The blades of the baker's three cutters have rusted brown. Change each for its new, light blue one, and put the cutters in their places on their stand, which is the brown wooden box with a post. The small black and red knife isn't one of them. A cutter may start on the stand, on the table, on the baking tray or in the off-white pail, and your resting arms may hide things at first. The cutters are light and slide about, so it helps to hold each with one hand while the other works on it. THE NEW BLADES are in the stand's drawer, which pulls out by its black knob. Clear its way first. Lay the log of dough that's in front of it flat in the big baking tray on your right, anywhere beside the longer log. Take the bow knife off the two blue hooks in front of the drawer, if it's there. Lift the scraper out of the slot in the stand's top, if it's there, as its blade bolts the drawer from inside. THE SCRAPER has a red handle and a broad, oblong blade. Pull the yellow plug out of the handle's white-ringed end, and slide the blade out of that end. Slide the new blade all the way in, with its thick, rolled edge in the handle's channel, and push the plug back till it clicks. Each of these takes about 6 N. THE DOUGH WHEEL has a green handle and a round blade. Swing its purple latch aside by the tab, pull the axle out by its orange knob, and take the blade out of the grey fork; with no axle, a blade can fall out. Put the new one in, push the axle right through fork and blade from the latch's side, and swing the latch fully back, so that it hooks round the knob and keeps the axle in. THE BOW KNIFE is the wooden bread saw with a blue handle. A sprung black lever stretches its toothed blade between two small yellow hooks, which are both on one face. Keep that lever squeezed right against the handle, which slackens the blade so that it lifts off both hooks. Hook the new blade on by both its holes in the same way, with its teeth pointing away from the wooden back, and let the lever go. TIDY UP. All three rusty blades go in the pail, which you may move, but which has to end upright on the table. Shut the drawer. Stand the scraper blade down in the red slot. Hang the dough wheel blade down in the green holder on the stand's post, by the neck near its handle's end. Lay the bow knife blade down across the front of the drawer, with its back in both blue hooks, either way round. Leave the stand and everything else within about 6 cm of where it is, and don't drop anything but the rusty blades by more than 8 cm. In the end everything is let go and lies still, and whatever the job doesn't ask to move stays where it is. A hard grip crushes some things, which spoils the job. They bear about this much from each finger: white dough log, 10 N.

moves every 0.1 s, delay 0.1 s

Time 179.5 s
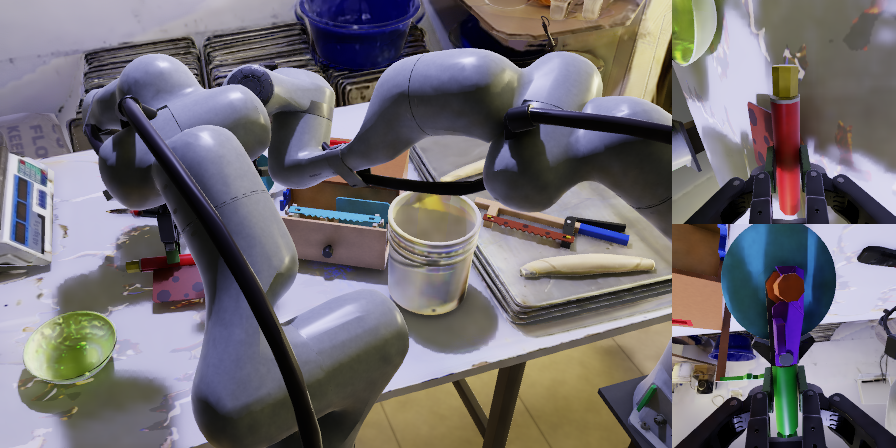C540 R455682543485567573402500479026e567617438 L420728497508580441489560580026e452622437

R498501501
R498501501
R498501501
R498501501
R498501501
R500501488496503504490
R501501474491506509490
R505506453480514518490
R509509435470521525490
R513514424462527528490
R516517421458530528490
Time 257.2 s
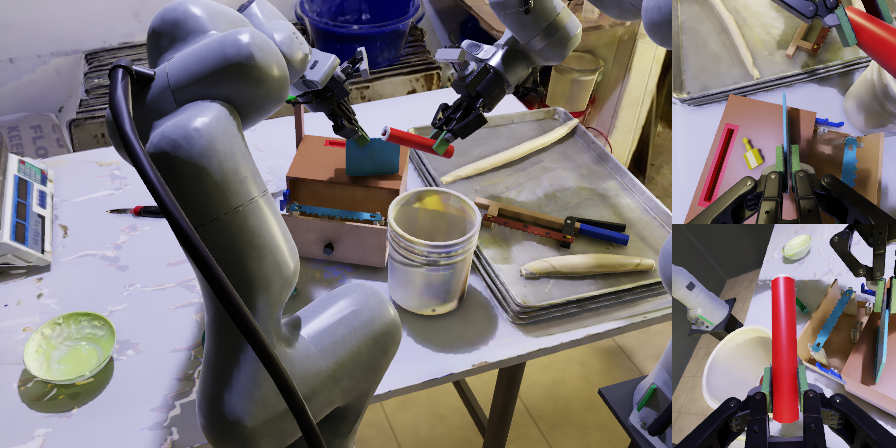C540 R544679522433550445459536583027e625585461 L514689542561579505507501400009e460599425

hold
L500505499500501497500
L499511499500501495500
L498515499500501492500
L498518501501501490500
L499519503502501488500
L502518505502501486500
L504517507502501485500
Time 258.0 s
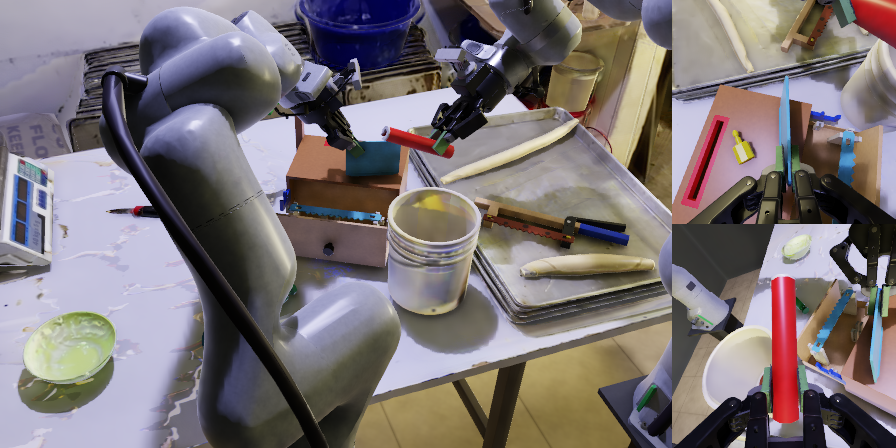C540 R544679522433550445459536583027e625585461 L511694540564577503506498400009e458601426

L505515508503501484500
L505516507503501485500
L506517507502501485500
L506513507502500487500
L507509506502500489500
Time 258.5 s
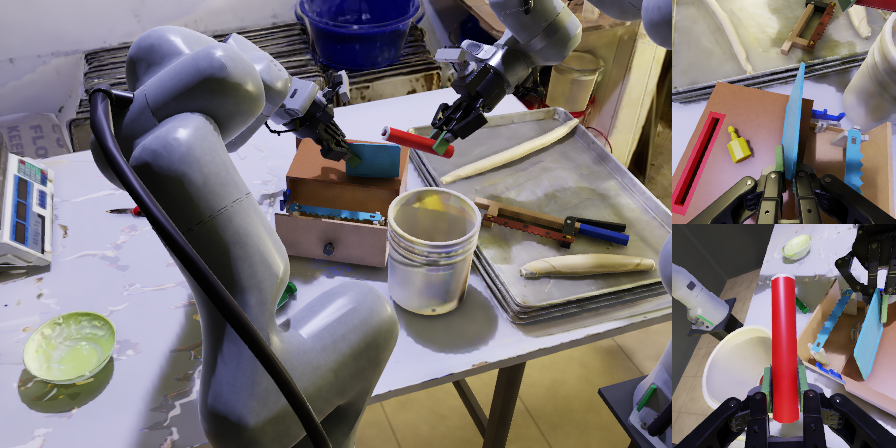C540 R544679522433550445459536583027e625585461 L510700540571570503506498400009e453607428

L508505506502500491500
L508502506502501492500
L508500506502501493500
L508500505502501493500
L507499506502500493500
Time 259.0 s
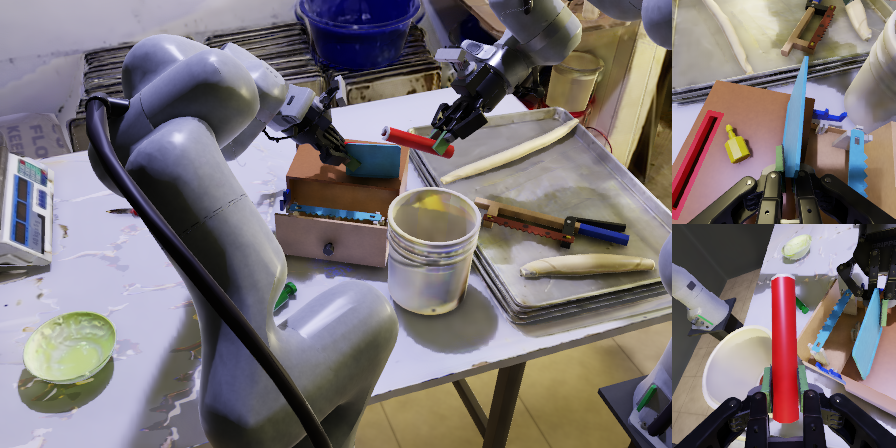C540 R544679522433550445459536583027e625585461 L510702540573568503506498400009e451609429

L505498506502500495500
L501496506501500497492
L499495504501499499492
L499495502500500500493
L499496499
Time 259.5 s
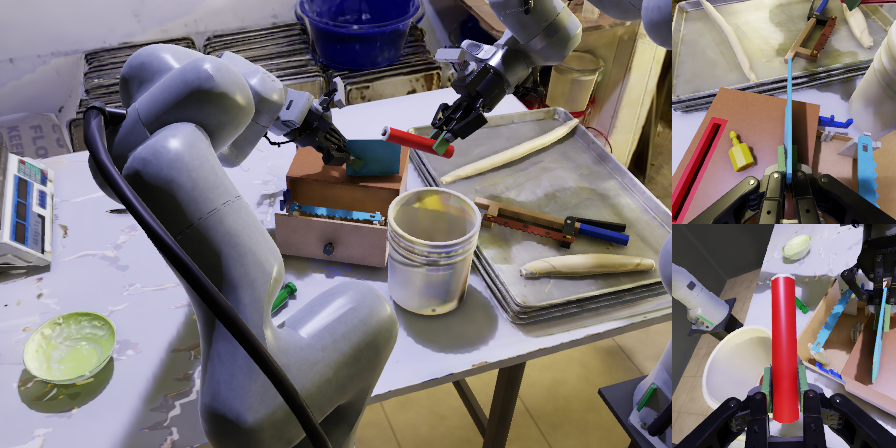C540 R544679522433550445459536583027e625585461 L512702542577564504506500400004e450612430

L500497498
L500498497
L500499497
L499499497
L499499498
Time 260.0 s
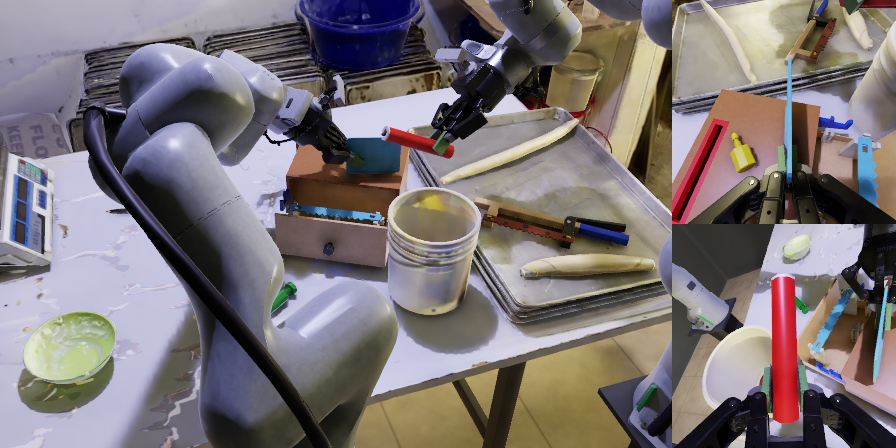C540 R544679522433550445459536583027e625585461 L512702542577564504505500400004e450612430

L499499498
L499499498
L499500499
L499500499
hold
L499501498
L499502498
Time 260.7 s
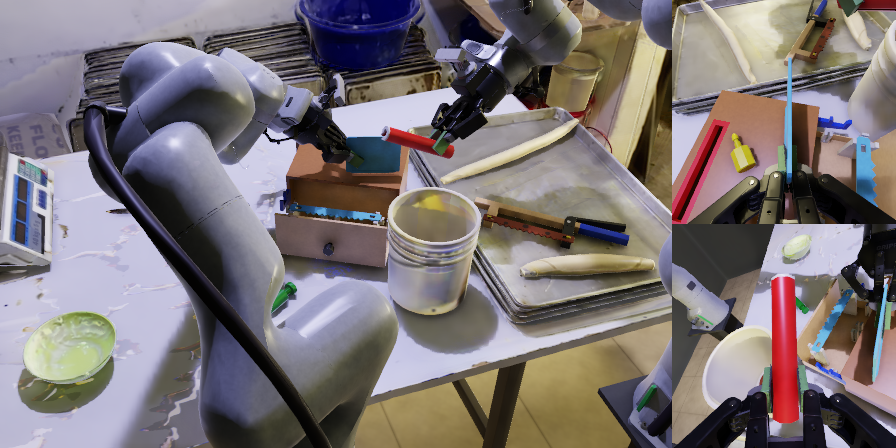C540 R544679522433550445459536583027e625585461 L512701542577564504505500400004e450612429

L499502498
L500502499
L500502499
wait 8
L501488501
L501476501
L501462500
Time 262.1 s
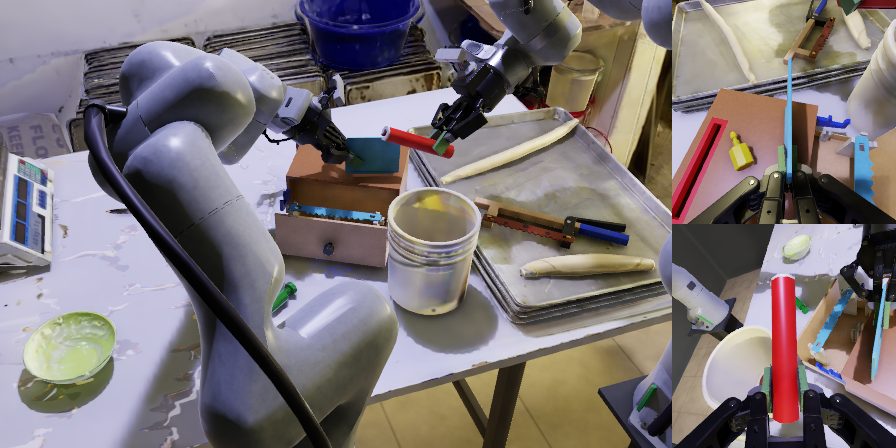C540 R544679522433550445459536583027e625585461 L511701542577564504505499400004e451610429

L501453499500500500496
L498451496495497497496
L495453493490494495496
L488458485475486490496
L483461480463479485496
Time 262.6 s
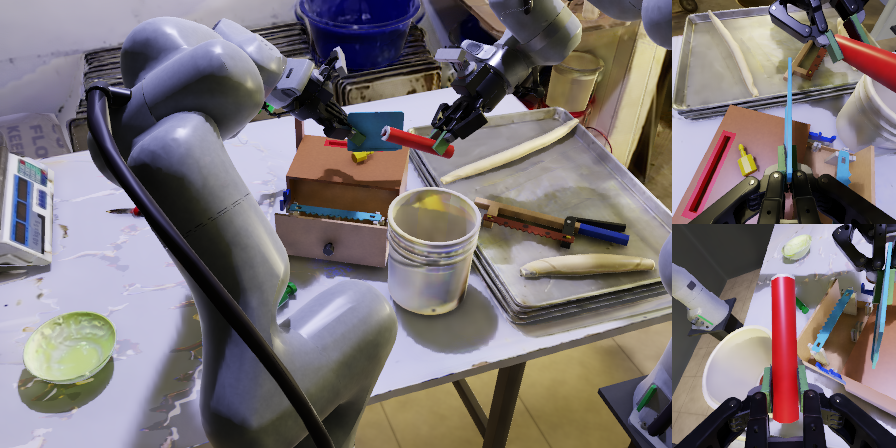C540 R544679522433550445459536583027e625585461 L512685540577563503510491401004e453604425

R500498504509501504490 L478464476453475482496
R500496507518503508490 L474465474448474482496
R501494511529506511490 L472466472444476482496
R503492512536508513490 L473466471442479483496
R505491507532507511490 L475466471441482484496
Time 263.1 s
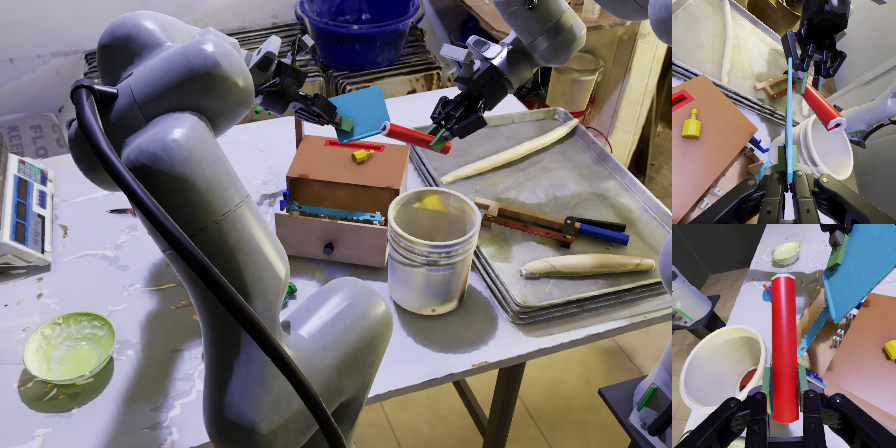C540 R543679526426552456459517589027e626583457 L505672529590544495530431435004e451600420

R506492502527506508490 L476467472440484485496
R505495499517504504490 L479469473439488487496
R502499500510502501490 L481471473438490487496
R500500501505501500490 L485474475439494488496
R498501504 L488477477440496489496
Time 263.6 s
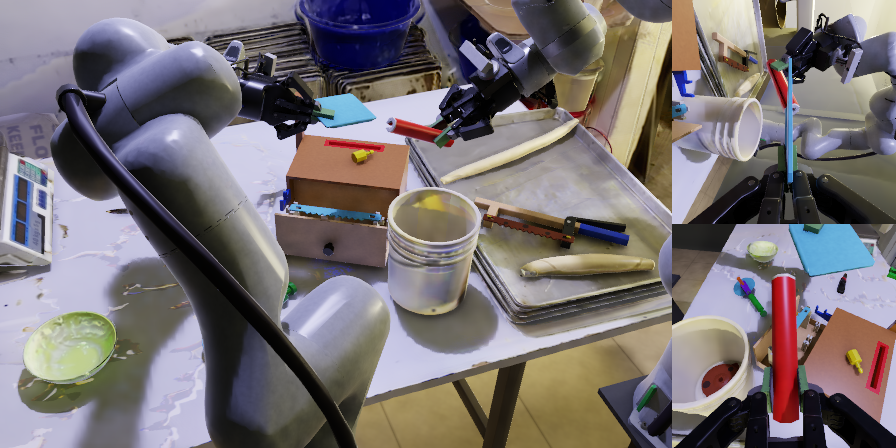C540 R545676526420554475463489592027e628576446 L497658516598515487518404522004e447601417

R498501505 L495485482449499490496
R498501505 L501491487456501491496
R498501504 L507499493471501493496
R498501503 L510505498483502495496
R499501502 L513509503492502496496
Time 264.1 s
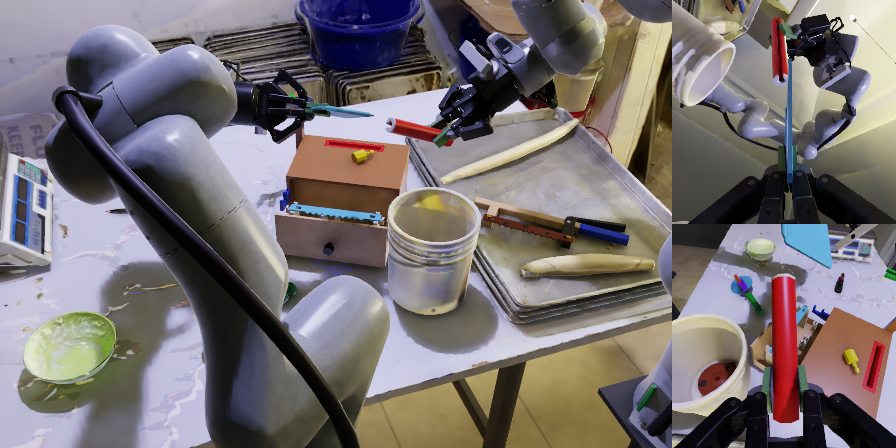C540 R545676527420554476464487592027e628576445 L497653512599500485510426566004e447601417

L516512507496501497496
L512511508498501497496
L507510507
L502508506
L499507506
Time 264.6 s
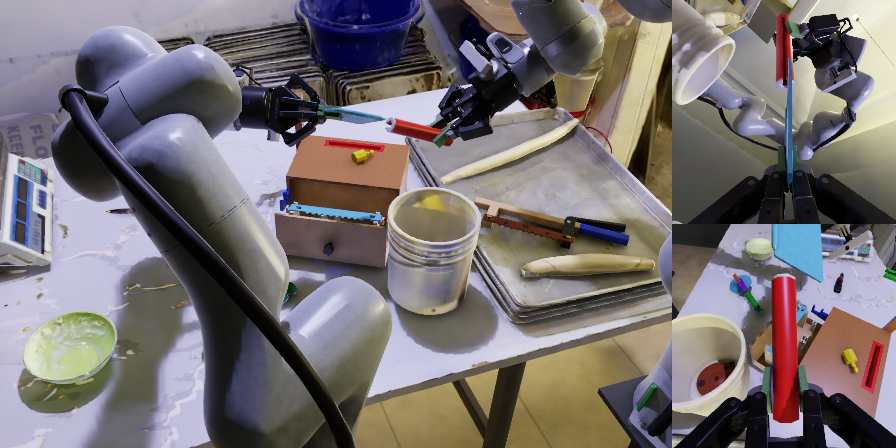C540 R545676527420555476464487592027e628576445 L502655512599499483511429569004e447602419

L498506506
L498506506
L499505506
L499503505
L499500504
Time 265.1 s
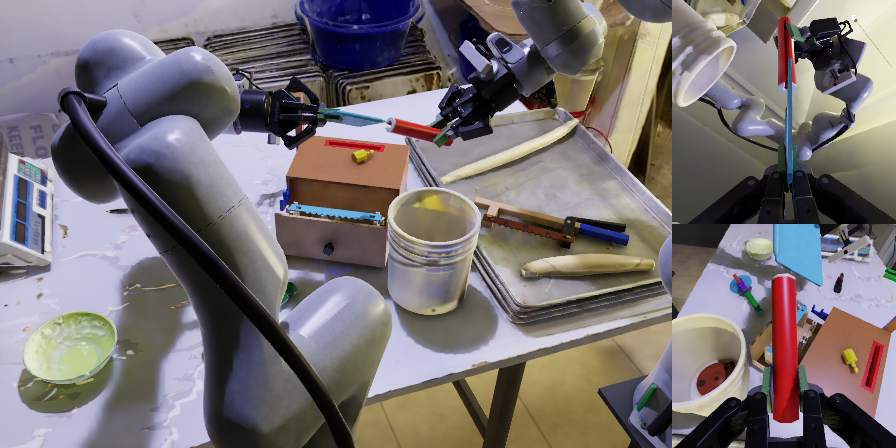C540 R545676527420555476464487592027e628576445 L502657512599497484509429570004e447603419

L500498503
L501497502
L501497500
L501499499
L500500498
